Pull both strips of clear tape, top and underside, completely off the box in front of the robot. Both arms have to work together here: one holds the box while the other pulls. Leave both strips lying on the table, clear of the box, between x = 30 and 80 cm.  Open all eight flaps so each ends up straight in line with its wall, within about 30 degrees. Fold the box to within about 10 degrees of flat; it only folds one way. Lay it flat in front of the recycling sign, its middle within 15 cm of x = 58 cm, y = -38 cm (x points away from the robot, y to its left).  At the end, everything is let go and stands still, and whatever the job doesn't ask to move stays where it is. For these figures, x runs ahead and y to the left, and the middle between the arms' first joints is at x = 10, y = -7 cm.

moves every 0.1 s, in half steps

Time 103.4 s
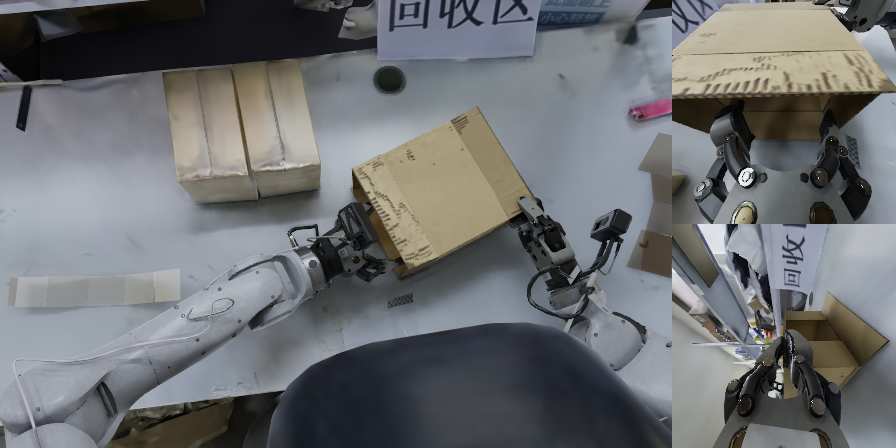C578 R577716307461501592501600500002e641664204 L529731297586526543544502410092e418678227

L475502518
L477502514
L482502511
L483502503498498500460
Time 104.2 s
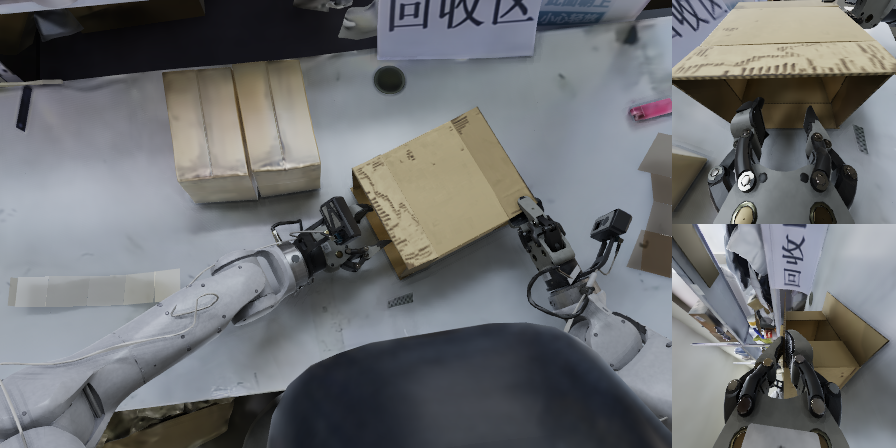C578 R577716307461501592501600500002e641664204 L522731299586526544545502411050e415676226

L487504492
L489504494
L489504494
L489504492
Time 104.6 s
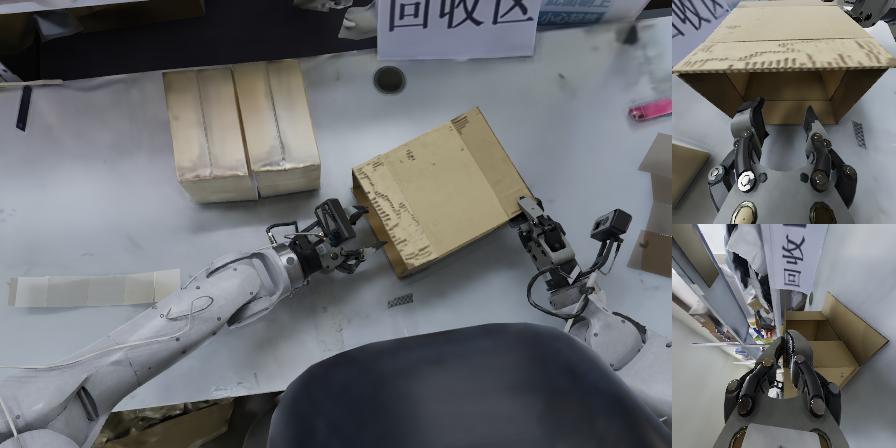C578 R577716307461501592501600500002e641664204 L520731298586526544545502411050e414676225

L489504492
L489504492
L489504492
L489504492
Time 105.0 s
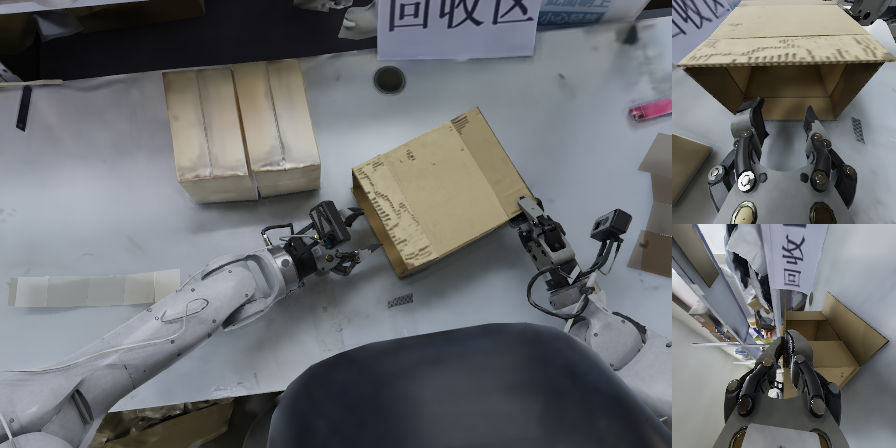C578 R577716307461501592501600500002e641664204 L518731297586526544545502411050e412675224

L489504492
L489504492e494504487
L491504492e496504487
L492502497
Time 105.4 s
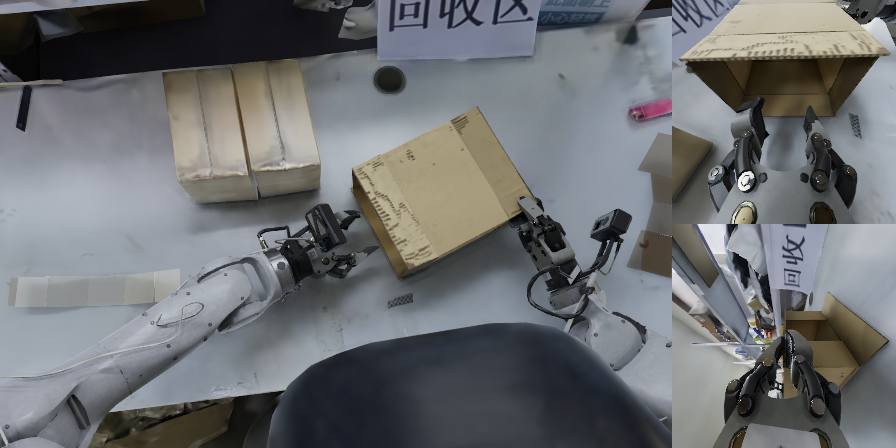C578 R577716307461501592501600500002e641664204 L517731296586526544545502411050e411675222

L496502497
L498504498
L498504498
L498504498
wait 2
R500498500 L498490500500500500484
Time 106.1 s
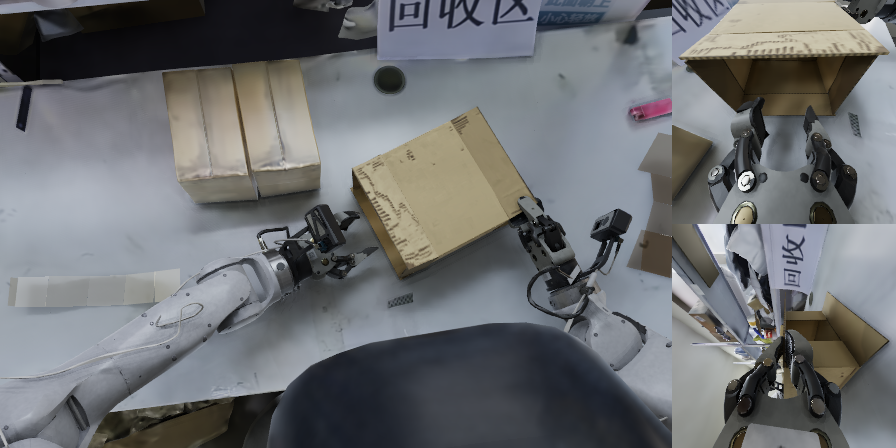C578 R577716307461500592501600500002e641664204 L517731296586527544545502411047e411675222

R500494500 L496478497500500500484
R502492500 L498468500500500500489
R502492500 L498466500
R500492500 L498464500
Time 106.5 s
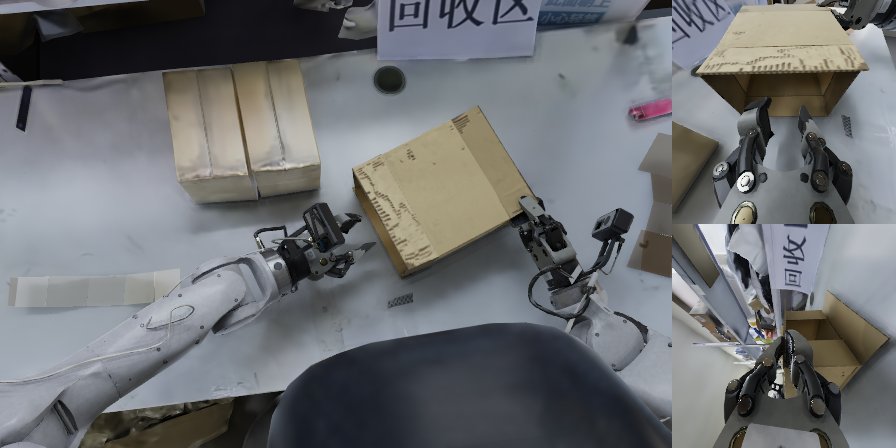C578 R577715307461501592501600500002e641663204 L516726295586527543545502411034e408673221

R500492500 L498466500
R500494500 L498474502
R502496498e496504487 L498474500500500498484
R504498499500504500499e495508483 L498470500500500500484
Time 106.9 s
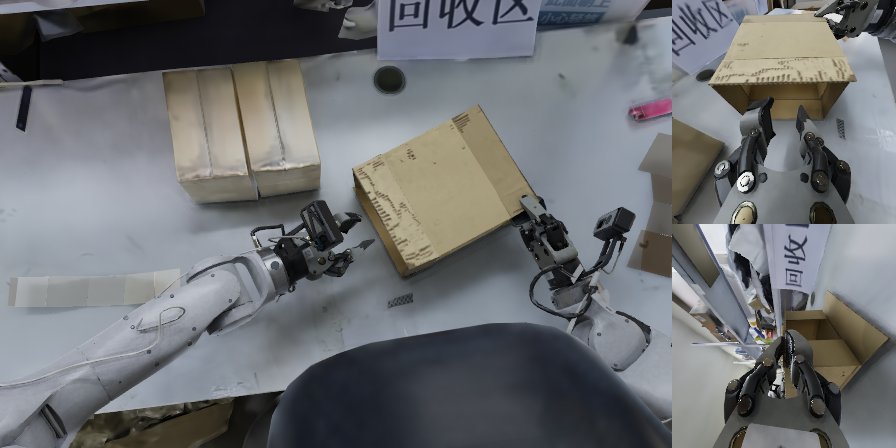C578 R577714307461501592501600500002e641663203 L516721295586527543545501411024e406671221

R505498497500508502499 L500466500500500500489
R503500496500506502499 L500466500
R503498496502506500499 L498468500e492496488
R505498497502506500499 L498466500e492496488
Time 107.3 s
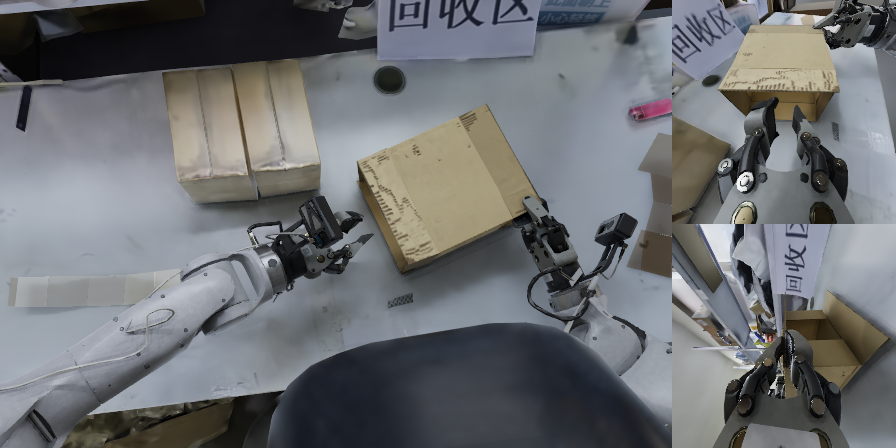C578 R578714307466500594501600500002e641664201 L515715294586527543545501411018e404669220

R502500498500504500499 L498474498
R502498498500506500499 L500474500500500498488
R505498497500510500499 L502472502500500500488
R505498495500512500499 L503466505502500500493
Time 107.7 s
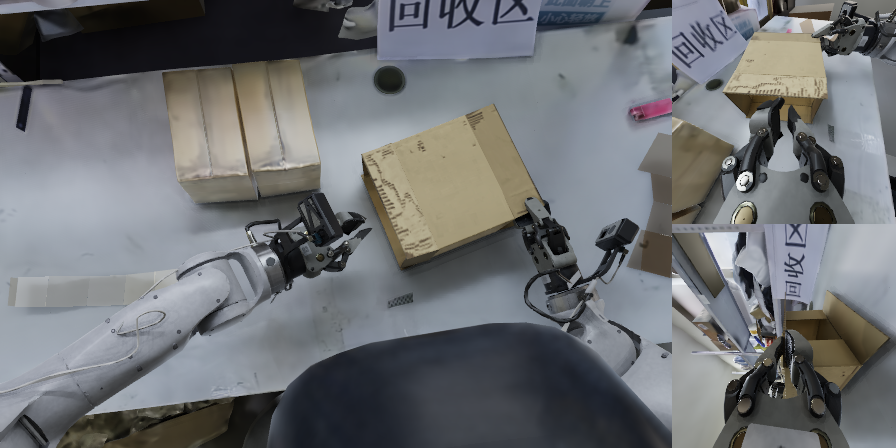C578 R579715306471501596501600500002e640665199 L515710294586527543544501410003e403668219

R505498495500512502499e490516478 L503466505
R505498495500510502499e488516478 L502466502
R503500496502506500499 L502476502
R505498497502510500499 L509484510500500500496
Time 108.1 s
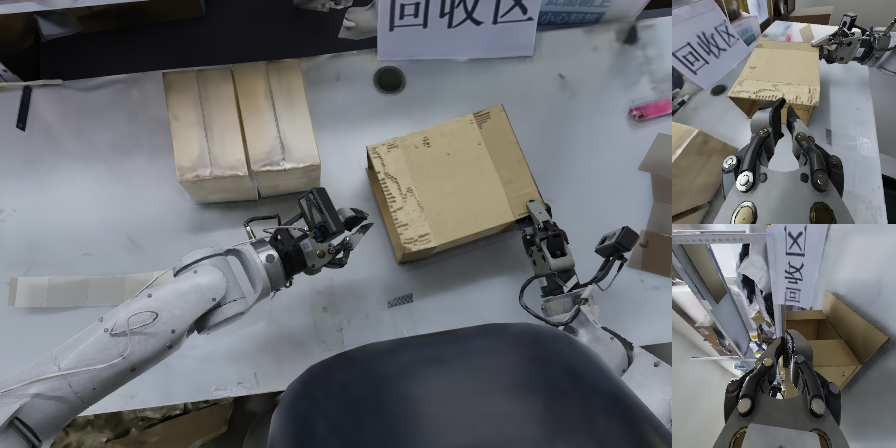C578 R580714305478500597501600500002e638668196 L516705295586527543544502410001e402667220

R509500495500516500499 L516486515
R507498493500518502499 L521480520500500502500
R505498495500516502499 L519482518
R503498494500514502499 L521486520500500502500
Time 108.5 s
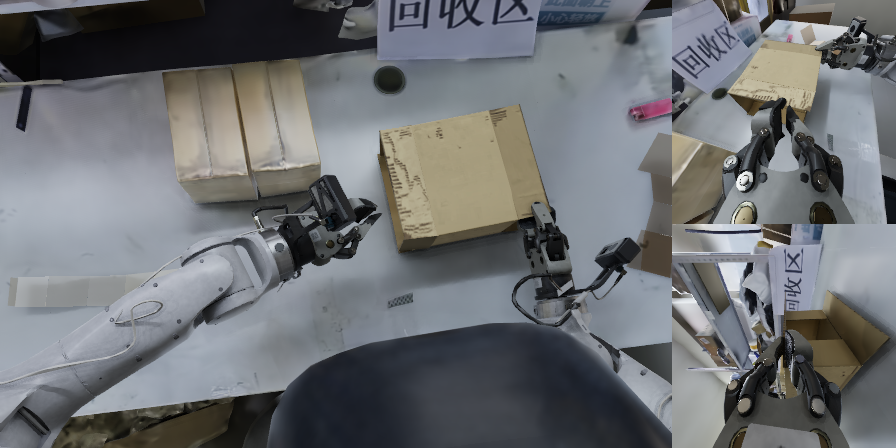C578 R583714305490501599501600499002e635672193 L519703298585529543544502410000e404667223

R503498494502514502499 L523496520497500504500
R501500494502514500499 L525496522
R501500496500514500499 L525496522500500502500e524516516
R503498496500514502499 L523496522
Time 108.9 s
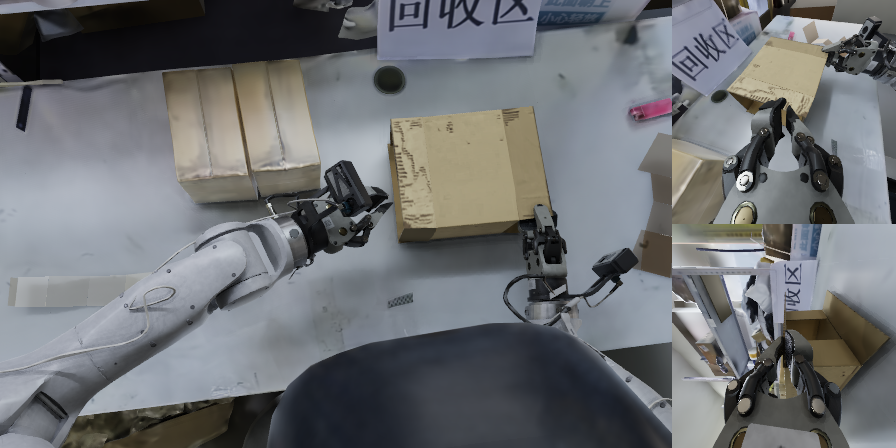C578 R584715304500501600501600499002e631676190 L524703302585532543544502410000e408669227

R500498498500508502499 L516496513
R498498498500508502499 L516500513500500502500
R500498498502512500499 L519500518
R498498498502514500499 L525496520498500502500
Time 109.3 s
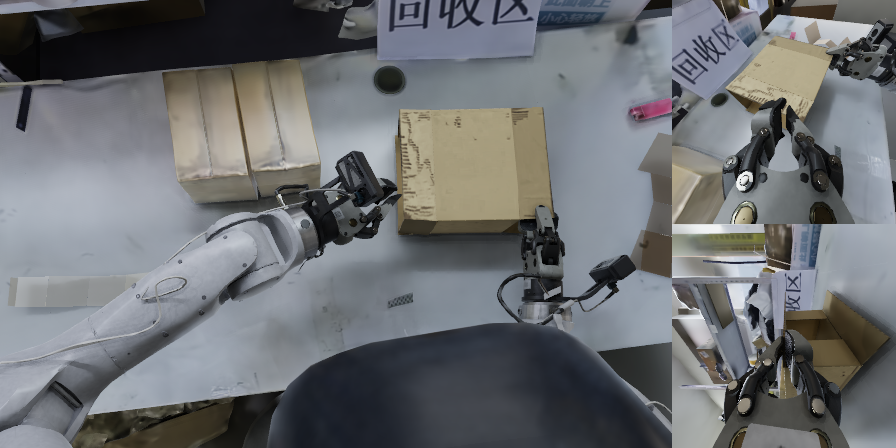C578 R584714303508500600501600500002e628679188 L527703305584534542545502410000e411670230

R500500498500514502499 L525498520
R500500498500514502499 L525496522500500502500
R498498500502510500499 L516498515
R498498500502508500499 L516498513500500502500
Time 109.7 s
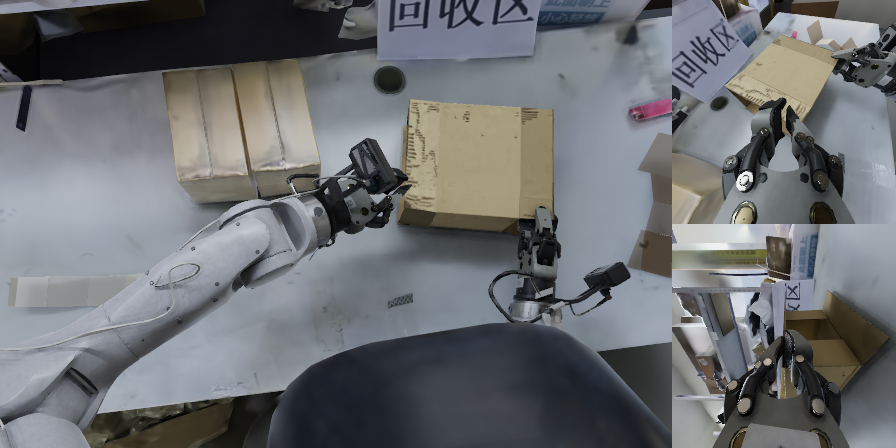C578 R585714303516500599501600500002e624683187 L530703308584535542545502410000e415671233

R500500500500512500499 L521500518497500504500
R500500500500512502499 L525498520
R498500500500512502499 L525498520500500502500
R500500500500514500499e465522490 L523500518497502504500
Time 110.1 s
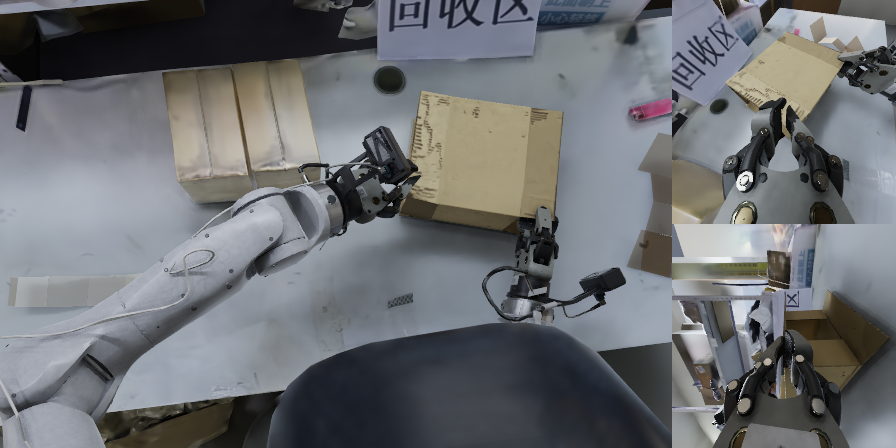C578 R585714302526501597501600499002e619687186 L535703313583538542545502410000e420671237

R498500500502508500499e473518491 L518498511
R500500500502508500499 L518496515
R502498500500510500499 L521500518500500502500
R500498502500512502499 L525498519
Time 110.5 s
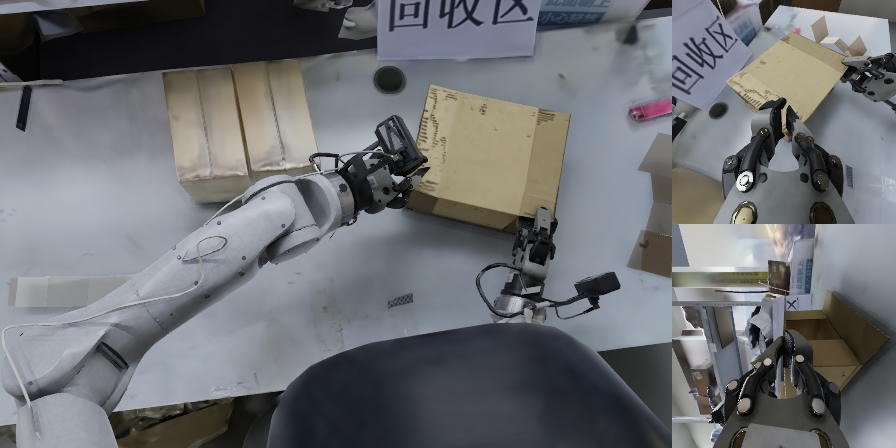C578 R586714302532501595501600499002e614690185 L538703316582539541544502410000e424671240

R498498502502510500499 L525498519497500504500
R498500502502510500499 L523500520
R498502500500508500499 L518496513e523506508
R496500501500506500499 L516500513500500502500e523506506
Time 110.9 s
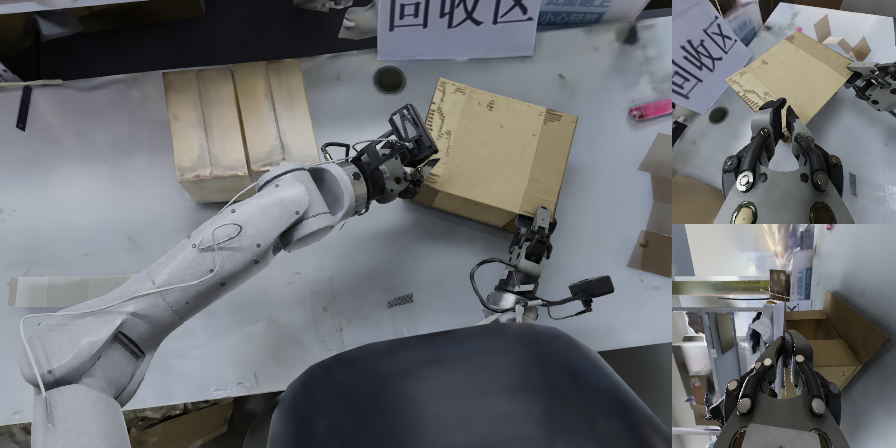C578 R586714302539500592500600500002e610693185 L542704319581542541544502410000e429671243

R498500502500506500499 L522500516
R498500502500508500499 L525498519500502502500
R498500502500508500499 L525496520499502504500
R496500501500506500499 L523498522
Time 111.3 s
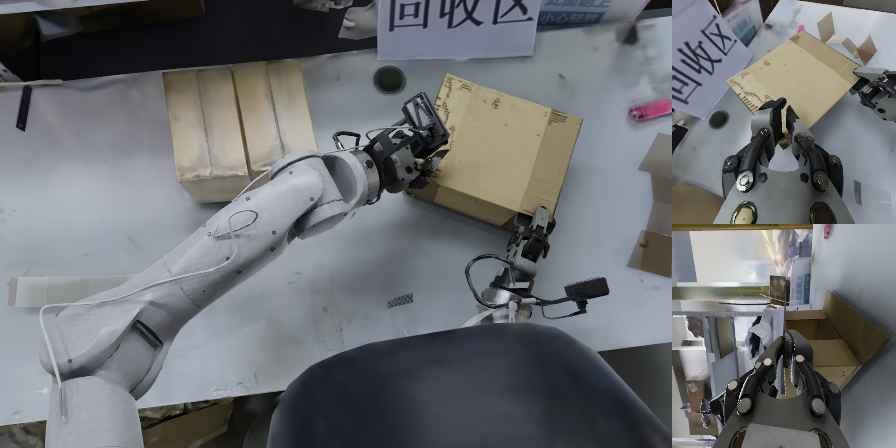C578 R586714302543501590500600499002e607694186 L546704323580544540544502410000e434670246

L518498511
R498502502 L518500511498500502500
R498506502e487504496 L522498516
R498508500e485504493 L525496519498500502500
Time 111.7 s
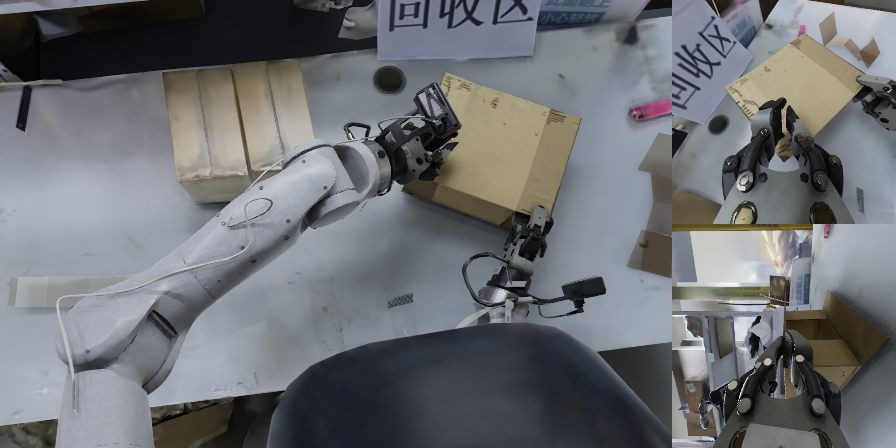C578 R585715303544500590501600499002e605695186 L550704326580545540544502410000e439669249

R502510498 L525498520497500504500
R502510498 L525498520
R500508500 L518496513
L514498511500500502500
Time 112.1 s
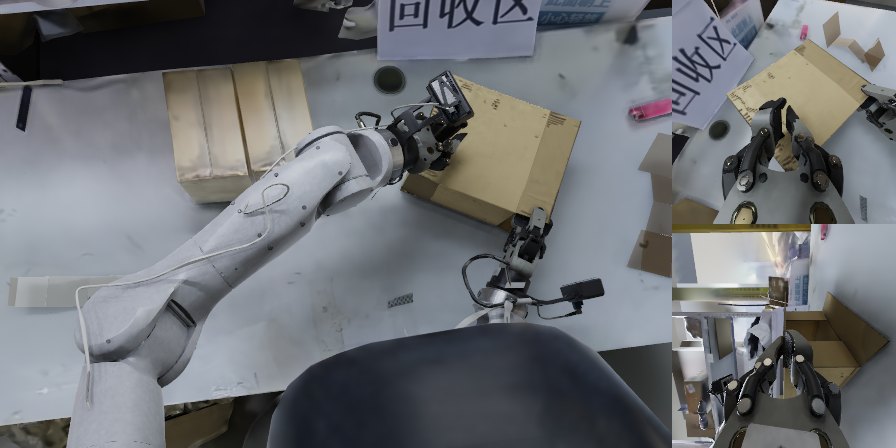C578 R585716302544500590501600499002e604696185 L553704330579547540544501410000e445667251

L516500511
L520498512
L516498511500502502500
L516498511
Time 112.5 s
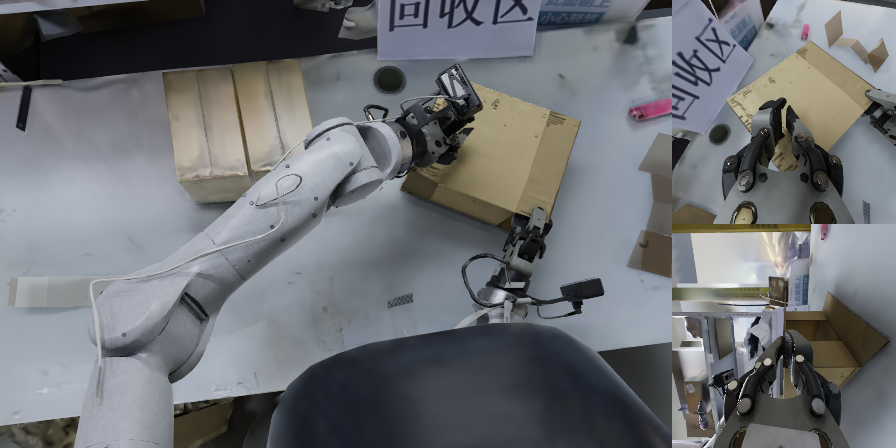C578 R585716302544500590501600499002e604696185 L556705332578548539544502410000e449666253

L514498511498500502500
L513498508
L513496508
L511496508
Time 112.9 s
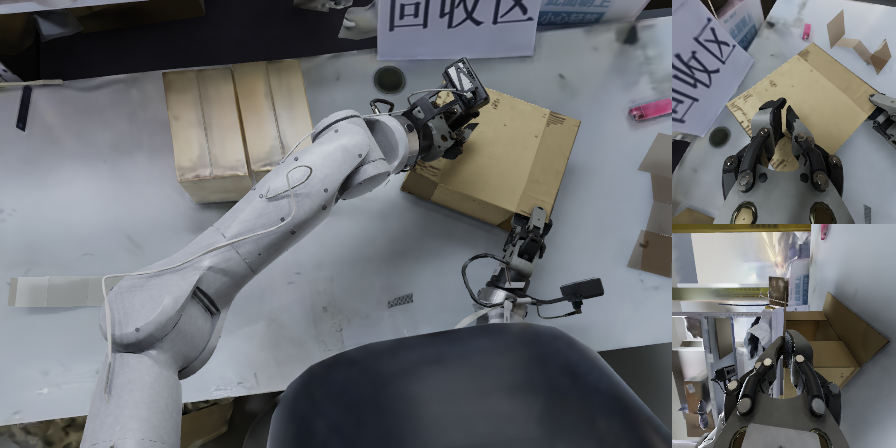C578 R585716302544500590501600499002e604696185 L558705334578550539544501410000e452665254

L511496506
L508500503500500502500
L508504503
L508506503
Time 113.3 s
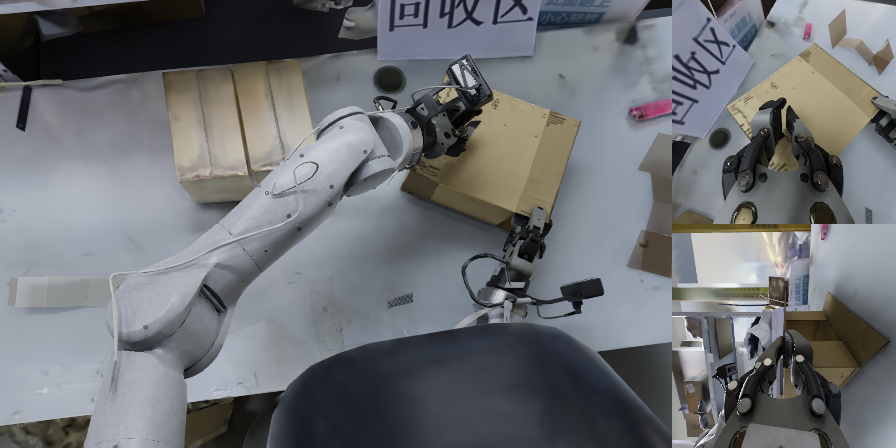C578 R585716302544500590501600499002e604696185 L559705335577550539544501410000e454664254

L506508501
L506506501
L506508501
L508508501
